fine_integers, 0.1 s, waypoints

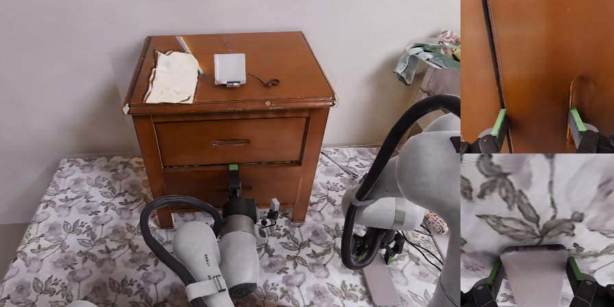R 397 -403 7, -24 -1 -97, 3 -100 0, 76. L 536 16 229, 100 7 0, 0 0 -100, 73. Camera -127 -1 942, 73 3 -68, 2 -100 -1
39706,-40292,660,31129,542,-3855,7638,53649,1597,22946,-12437,11640,-11591,7285

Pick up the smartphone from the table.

39706,-40292,1060,31086,601,-3869,3551,53715,1571,22885,-12447,11542,-11582,3283
